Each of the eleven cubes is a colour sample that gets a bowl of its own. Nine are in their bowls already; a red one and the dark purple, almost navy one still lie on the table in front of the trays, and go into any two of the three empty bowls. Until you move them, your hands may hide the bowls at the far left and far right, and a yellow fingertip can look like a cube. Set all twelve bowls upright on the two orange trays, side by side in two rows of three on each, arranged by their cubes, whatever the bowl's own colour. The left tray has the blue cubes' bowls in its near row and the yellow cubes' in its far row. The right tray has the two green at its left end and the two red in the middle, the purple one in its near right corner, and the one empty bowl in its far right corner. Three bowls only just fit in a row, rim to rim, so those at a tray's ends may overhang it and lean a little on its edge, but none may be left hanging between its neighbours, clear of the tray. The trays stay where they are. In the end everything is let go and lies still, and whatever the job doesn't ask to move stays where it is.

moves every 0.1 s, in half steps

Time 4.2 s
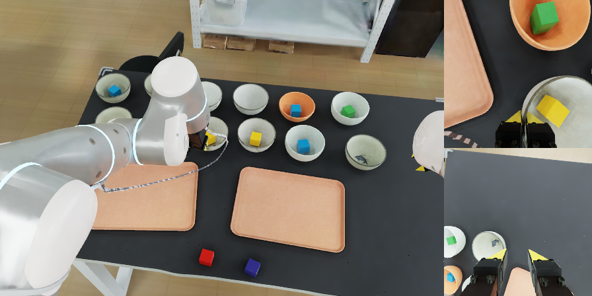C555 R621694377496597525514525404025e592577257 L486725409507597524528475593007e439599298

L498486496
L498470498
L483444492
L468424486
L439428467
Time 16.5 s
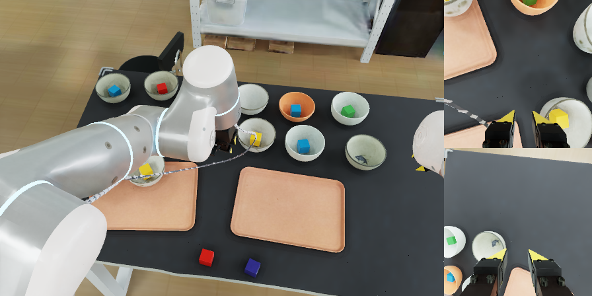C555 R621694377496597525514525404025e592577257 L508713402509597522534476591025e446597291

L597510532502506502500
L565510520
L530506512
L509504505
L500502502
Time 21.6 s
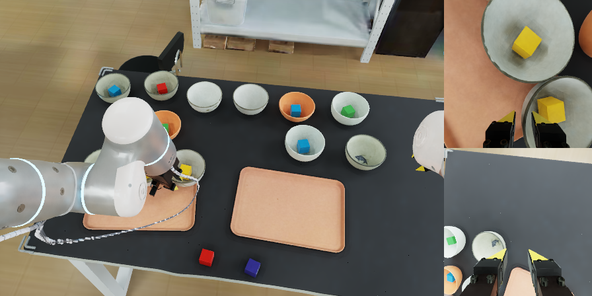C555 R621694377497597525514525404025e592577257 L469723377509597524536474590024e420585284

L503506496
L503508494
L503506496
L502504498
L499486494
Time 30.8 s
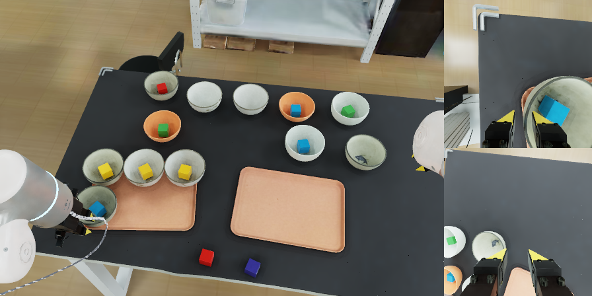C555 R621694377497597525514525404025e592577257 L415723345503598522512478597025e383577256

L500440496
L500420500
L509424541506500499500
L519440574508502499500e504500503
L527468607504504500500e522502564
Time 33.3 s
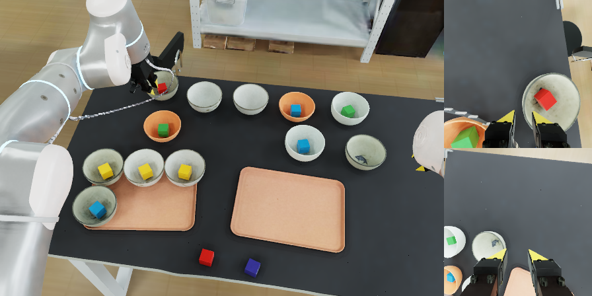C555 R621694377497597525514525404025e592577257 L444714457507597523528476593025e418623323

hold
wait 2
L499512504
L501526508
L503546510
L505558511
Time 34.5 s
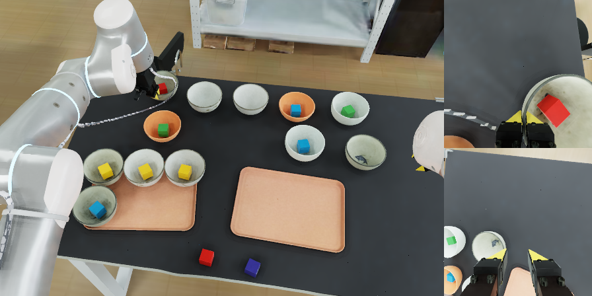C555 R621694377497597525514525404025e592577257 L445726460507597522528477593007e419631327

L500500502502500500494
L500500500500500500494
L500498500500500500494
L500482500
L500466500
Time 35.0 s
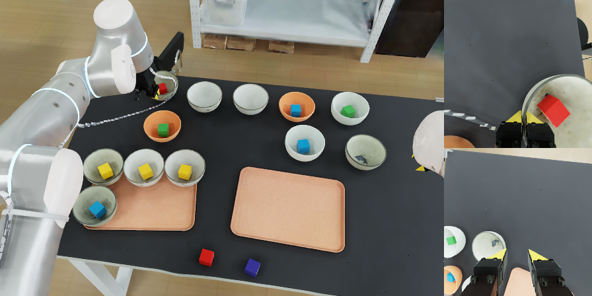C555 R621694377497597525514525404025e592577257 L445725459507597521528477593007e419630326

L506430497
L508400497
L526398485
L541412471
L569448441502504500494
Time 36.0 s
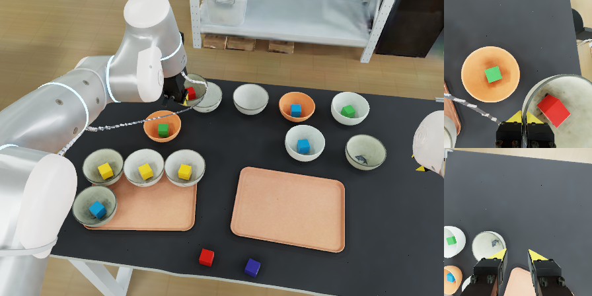C555 R621694377497597525514525404025e592577257 L473706434507597523529476593007e429605308

L608494400500506500494e522458451
L609492404500506498494
L609490404500506498494
L609492404
L609496402500506500494
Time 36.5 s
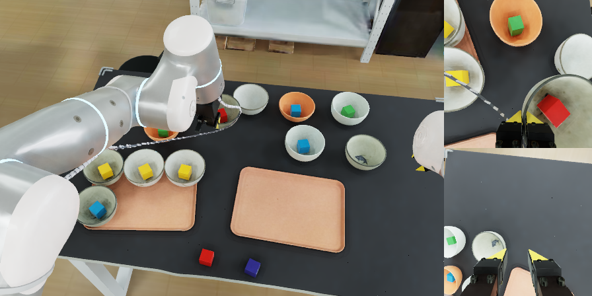C555 R621694377497597525514525404025e592577257 L497705412508597522530476592007e435597297

L610498400500508502494
L608500400500508502494
L611498402500508502494
L609500402500506502494
L609500404502506500494
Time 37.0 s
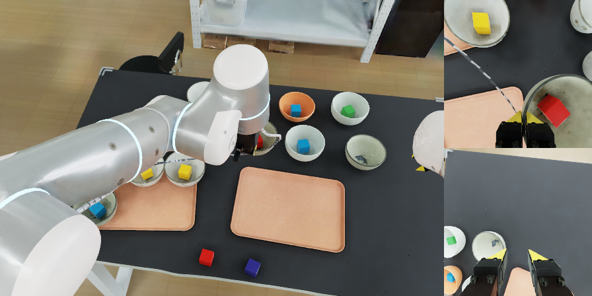C555 R621694377497597525514525404025e592577257 L522705390508597522533477592007e446594287

L609506404502506500495
L607512402500506500494
L594528414500506502494
L580540428
L547546454
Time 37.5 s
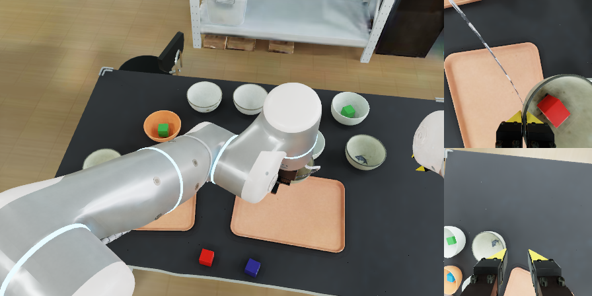C555 R621694377497597525514525404025e592577257 L543710371509597522535476591007e456595279

L523544473
L507526491
L501512496
hold
hold
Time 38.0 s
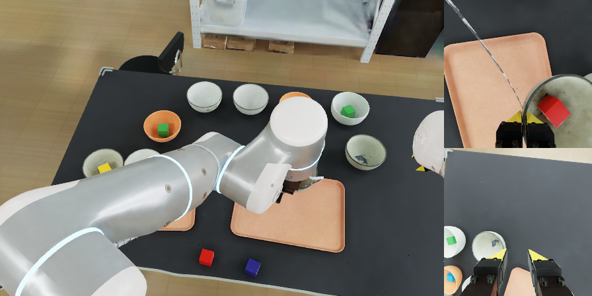C555 R621694377497597525514525404025e592577257 L545715369508597522536477590007e459597279

hold
L504514500
L504530500
L501546496
L500552496
L500540496
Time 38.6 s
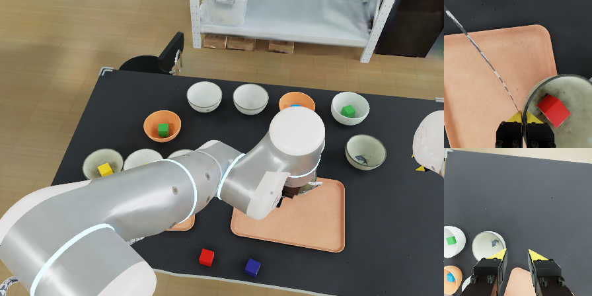C555 R621694377497597525514525404025e592577257 L546722369509597522536476590007e461599281

L500528496
L502514498498500500520
L502506500498500500520
L500502500500500500513
hold
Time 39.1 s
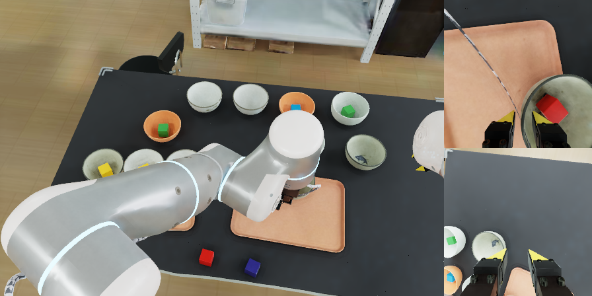C555 R621694377497597525514525404025e592577257 L546724369509597522535477591025e462600282

hold
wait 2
L500486496
L497470492
L493438493
L488418498
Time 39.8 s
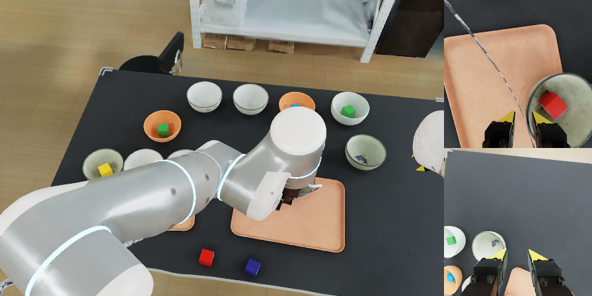C555 R621694377497597525514525404025e592577257 L545719366508598520536478591025e459598281

L469424526
L450440553504502498500
L424468584
L410484604
L401498615500498500500
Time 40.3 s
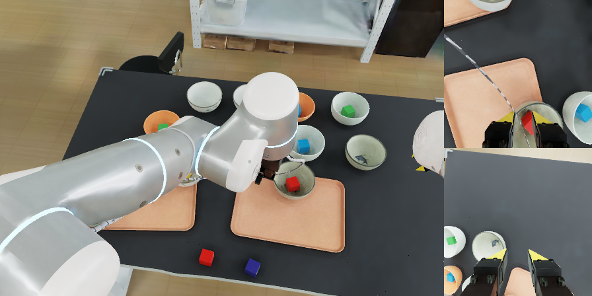C555 R621694377497597525514525404025e592577257 L531710380509597521539477589025e450595284

L404502617502500500500
L404504617
L403506615500500498500
L401506615
L400504617502498498500
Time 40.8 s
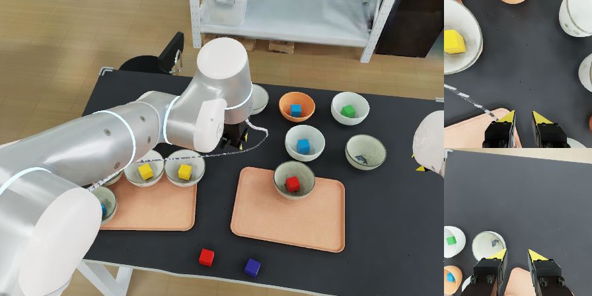C555 R621694377497597525514525404025e592577257 L511712406511597521542477588025e441600298

L402504617
L401506615502500500500
L402506617
L402506617502498498500
L407508610
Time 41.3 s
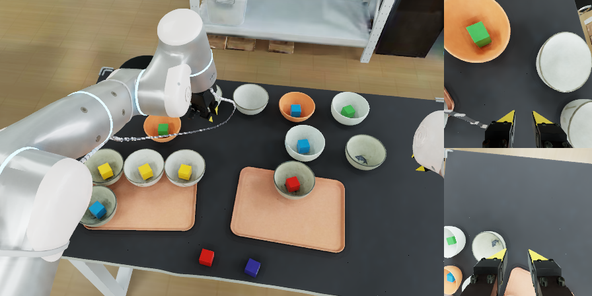C555 R621694377497597525514525404025e592577257 L490713431512597521544476586025e432610311

L412510604
L435508577502498500500
L454506554
L477504527
L490500513
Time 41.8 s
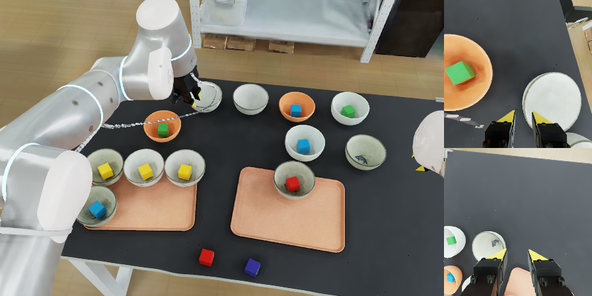C555 R621694377497597525514525404025e592577257 L478714444512597522543475587025e428618319

L497500504
L496500502
L496500502
L496500502
L496500502
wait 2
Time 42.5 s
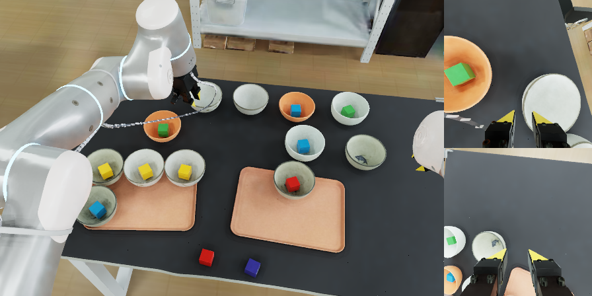C555 R621694377497597525514525404025e592577257 L478714445512597522543475587025e428619319

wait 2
L500512504
L503524506
L505544509
L507558511
L509550507
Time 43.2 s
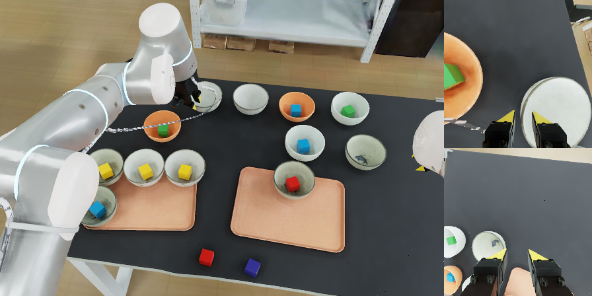C555 R621694377497597525514525404025e592577257 L478722447512597522543475587025e429623321

L508538503
L508516503500502500475
L506504501500502500475
L504498500500500500489
L504500500500500500494
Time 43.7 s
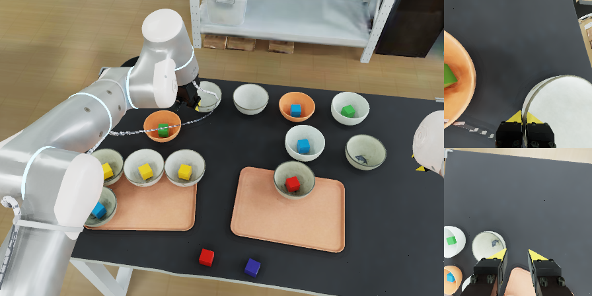C555 R621694377497597525514525404025e592577257 L479725448511597522544475586007e430626323

L504500498500500500494
L504500498500500500494
L502484498
L502466498
L507436491
L510412487
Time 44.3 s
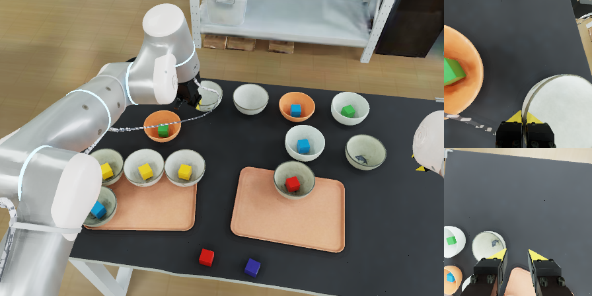C555 R621694377497597525514525404025e592577257 L480720445511597520544477587006e430622320

L522410465
L530422448
L542444418502504500495
L552458401
L562474381
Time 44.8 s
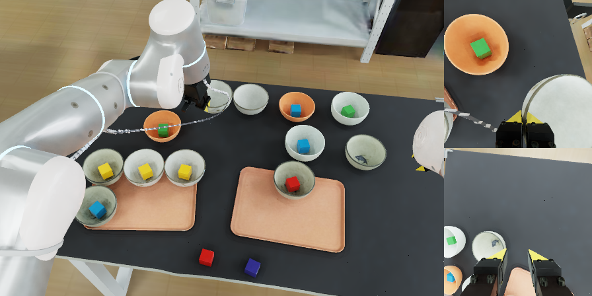C555 R621694377497597525514525404025e592577257 L489707429511597522544475586006e431606308

L571482374500506498495
L572488368500508500495
L570490368
L572490368
L573492370500506498495e504458439
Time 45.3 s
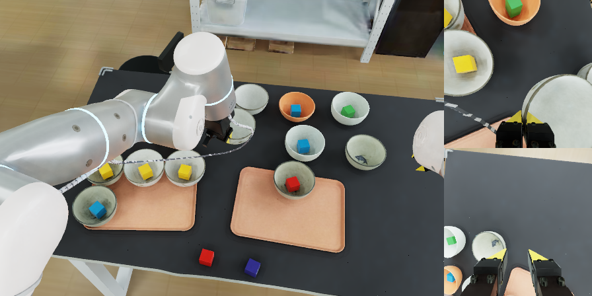C555 R621694377497597525514525404025e592577257 L505706399512597522546475585006e434593293

L571492370500508500495e503462441
L571492370498506500495
L573488372500506498495
L573490372502508498495
L571494370500508500495
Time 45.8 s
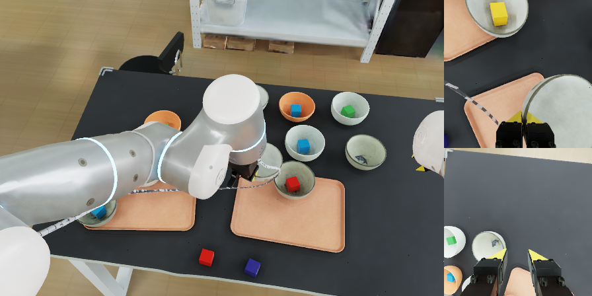C555 R621694377497597525514525404025e592577257 L521706369513597521548475584006e437586280

L570494368500506500495
L571494372502506500495
L571498370502508502495
L556518396500506502495
L545536422
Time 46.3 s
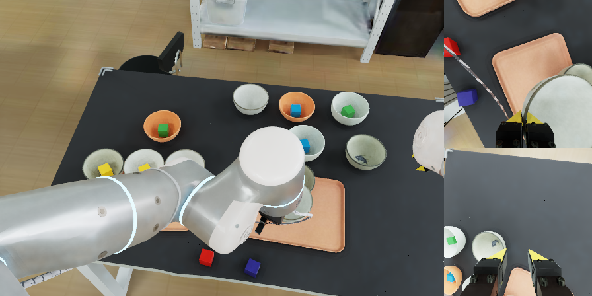C555 R621694377497597525514525404025e592577257 L536707343513597521550475583006e442583267

L521550459
L507550479
L499530494
L498514496
hold
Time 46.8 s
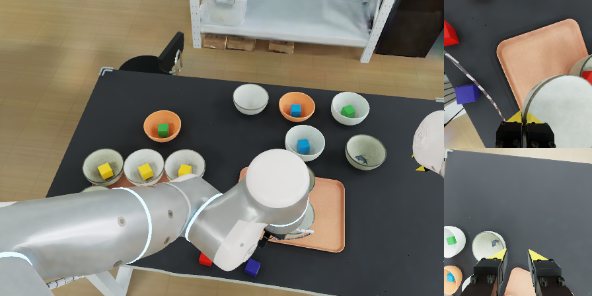C555 R621694377497597525514525404025e592577257 L537715339513597521551476583006e446585269

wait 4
L502514500502502498495
L502528500
L495546495500500500495
L498550496
L497542494
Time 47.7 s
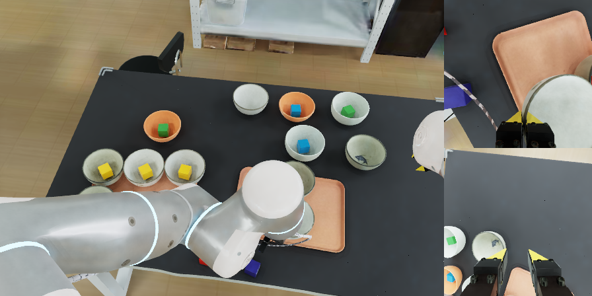C555 R621694377497597525514525404025e592577257 L538721339515596522550473582006e449587272

L497530494
L498514498502500500520
L498506498502500500520
L498504496500502502514
hold
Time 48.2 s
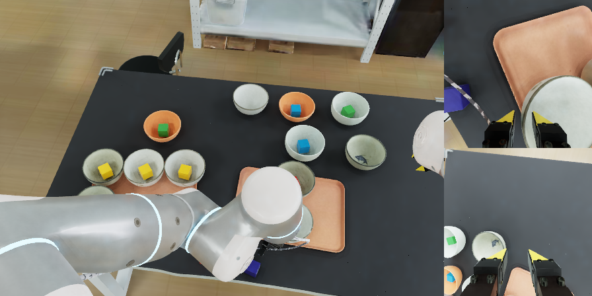C555 R621694377497597525514525404025e592577257 L538724339515596523550473582025e450589273

hold
hold
hold
L498484498
L495468495
L487438494
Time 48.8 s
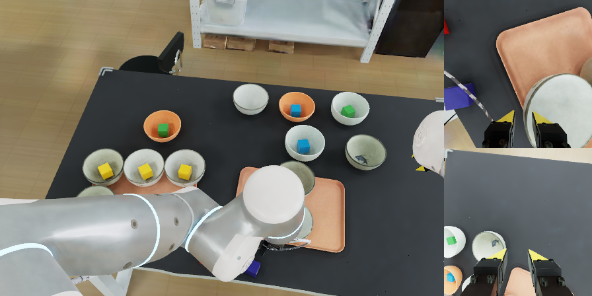C555 R621694377497597525514525404025e592577257 L537721337514597522551474582025e448587271

L479422493
L458428519
L439444544
L410474572500494498500
L396492589500492498500
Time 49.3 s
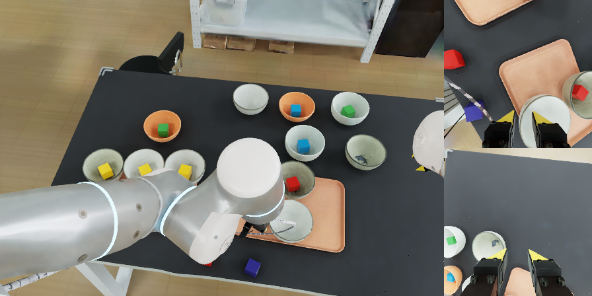C555 R621694377497597525514525404025e592577257 L525709345514596523552473581025e436581268

L387506597500490498500
L387510597498492498500
L387512597498492498500
L388510601500490498500
L388508601500490498500
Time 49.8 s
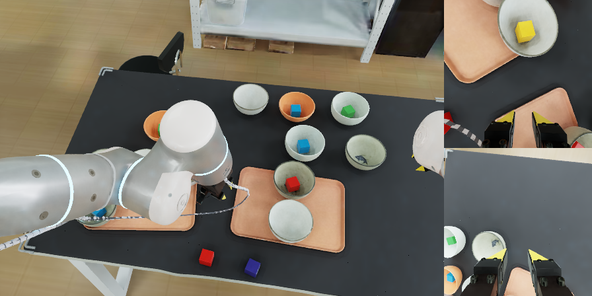C555 R621694377497597525514525404025e592577257 L500712367514596524550472582025e423583279

L389508598500492498500
L387508599500492498500
L387510599500490498500
L388510601500490498500
L387512599500492498500
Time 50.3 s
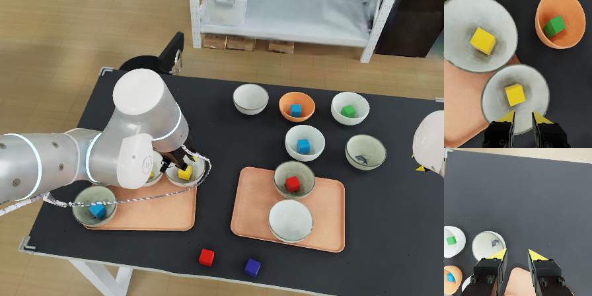C555 R621694377497597525514525404025e592577257 L476714389514596525548472583025e412587289

L385510599500492498500
L383510599500490498500
L389510596500490498500
L395510592500492500500
L422508568
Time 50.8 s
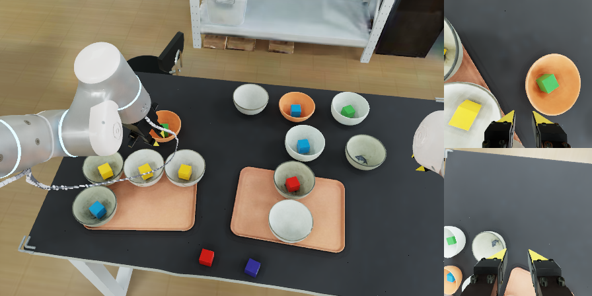C555 R621694377497597525514525404025e592577257 L452716410513596525545472585025e404594298

L447504547
L474504521
L489502507
hold
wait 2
L500514504
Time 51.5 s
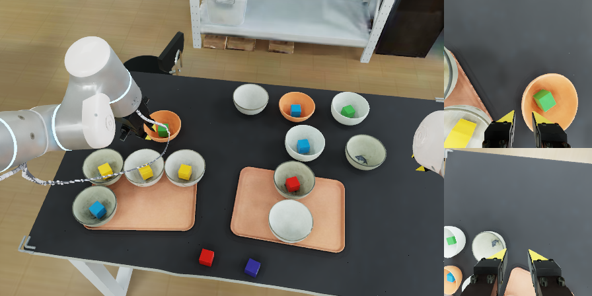C555 R621694377497597525514525404025e592577257 L447717415513596525544472585025e402596301

L503526506
L505544509
L508556513
L507550509
L505538505
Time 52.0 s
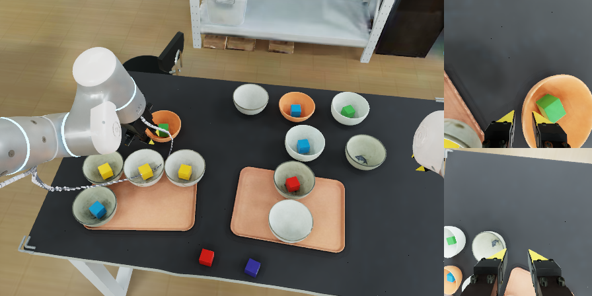C555 R621694377497597525514525404025e592577257 L448726417513596525544472585025e403600306

L502518504500500498475
L502506502500500498475
L500502500500500500489
hold
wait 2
L500484500
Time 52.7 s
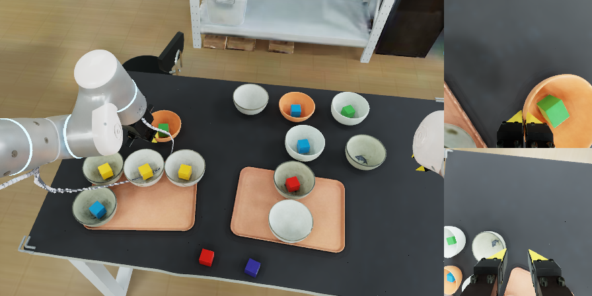C555 R621694377497597525514525404025e592577257 L448727417513596525544472585005e403601306

L500468500
L500428502
L500396504
L515396490
L531414472
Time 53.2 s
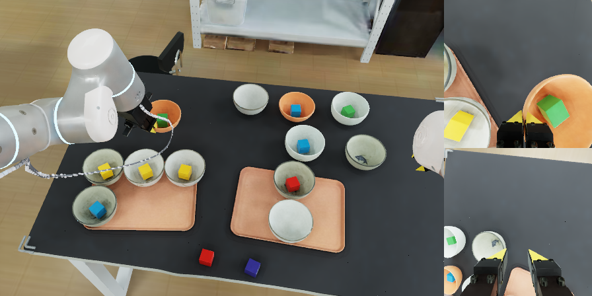C555 R621694377497597525514525404025e592577257 L451711415513596525543472586005e404594298

L556454435502504500496
L572480414
L584496397
L589498390498506500496
L591496388498508500496
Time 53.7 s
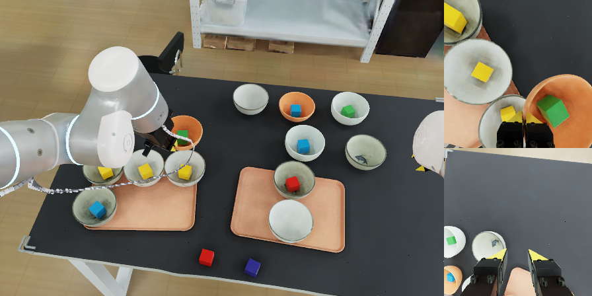C555 R621694377497597525514525404025e592577257 L468708394514596525544472585005e407586287

L591494390500508500496
L593496390502508500496
L595498387500508500496
L595500385498508502496
L595500387500508502496
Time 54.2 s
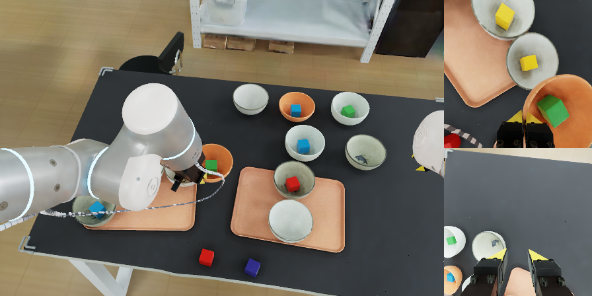C555 R621694377497597525514525404025e592577257 L489707369515596524547472584005e414581277

L595504387502508502496
L593512386500508502496
L580526401500508502496
L570536417500506502496
L541544444
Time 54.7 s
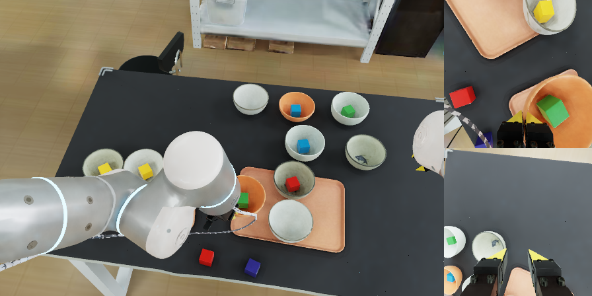C555 R621694377497597525514525404025e592577257 L508712347516596525549471582005e424579271

L522546467
L506530485
L499516492
hold
hold
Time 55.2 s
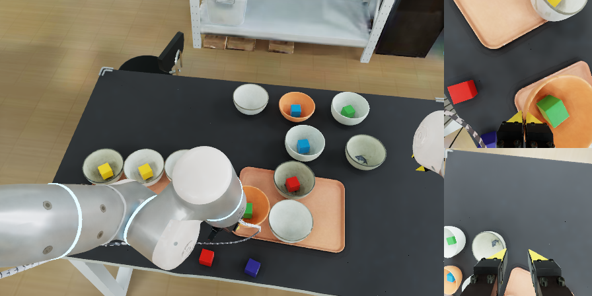C555 R621694377497597525514525404025e592577257 L510716344515596524551472581005e428581272

hold
L502516500
L502530500
L497546494500500500496
L495550495
L495542491
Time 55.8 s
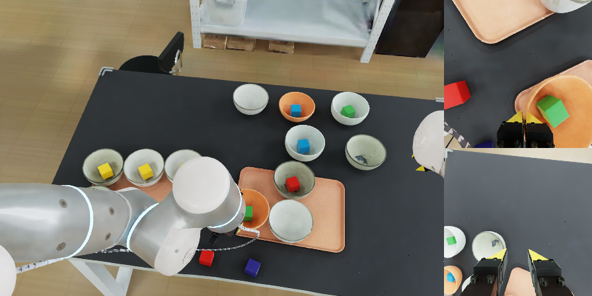C555 R621694377497597525514525404025e592577257 L510723345516595525550470581005e431583277

L497530492
L500514496500502500521
L498508498500502500521
L498504498500502500515
hold
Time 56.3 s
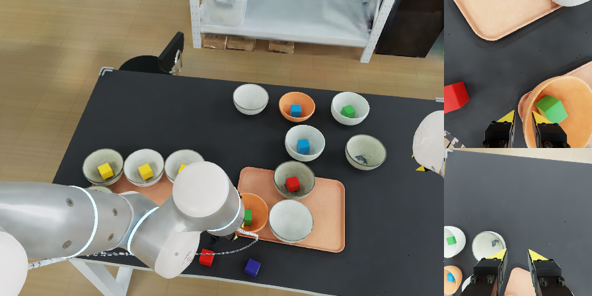C555 R621694377497597525514525404025e592577257 L510726344516595525550470581025e432584278

hold
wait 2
R489508507500502500500 L497482494
R476516515 L495464491
R450538532498506500500 L487432490
R430556549496512500500 L476412489
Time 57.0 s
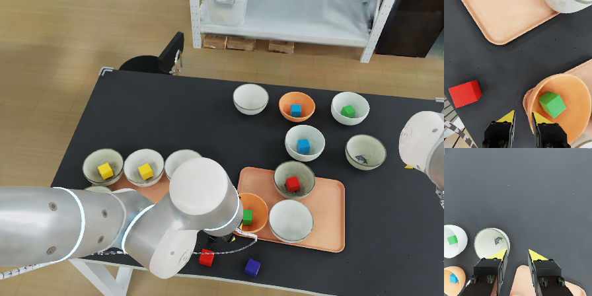C555 R615698381497597525508525404025e589579261 L508719341515596523551472581025e427581273

R430578549496508499500 L448412504504496498540
R439588548496504497500 L422424518504496498540
R467578528496502497500 L387448534500494498540
R486560518 L369462547500492498525
R497532506 L357474552500490498512
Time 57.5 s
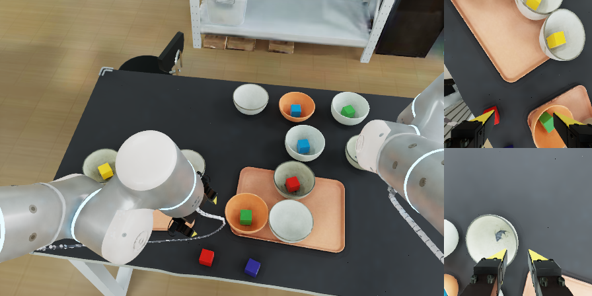C555 R605713389499597523505524403025e581586275 L486706346515596524551471581082e407576263

R500514502 L355480552500488498500
L355482552498488498500
L355482552498488498500
L356480556500488496500
L354480556500488498500
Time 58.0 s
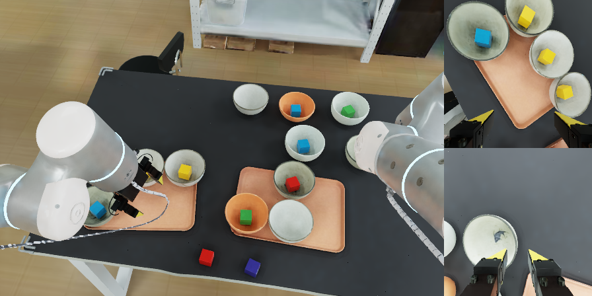C555 R605714390499597523505523403025e581587275 L452703357513596523547473584084e387577258

L354480554500486498500
L354478556502488498500
L354480554500488498500
L354482554500488498500
L354480554502488500500
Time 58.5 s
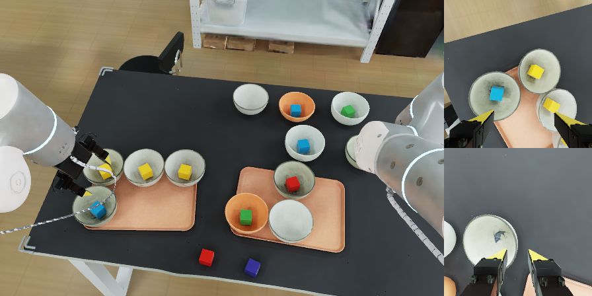C555 R605714390499597523505523403025e581587276 L419700368512597523542474587084e373581254

L351482553500488500500
L351482553500490500500
L350482555500490498500
L355484550500490498500
L359486548502488500500
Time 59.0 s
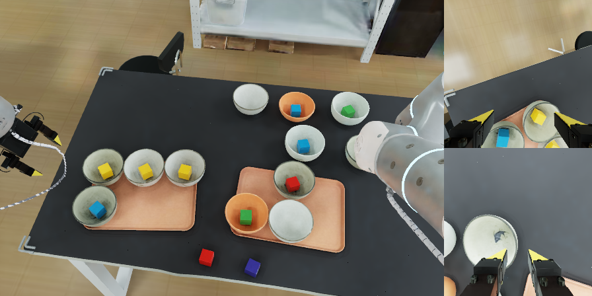C555 R605714390499597523505523403025e581587276 L387696380511597523539474588084e366584254

L394490535502492500500
L424494524500494500500
L463498511
L487496506
L498498502
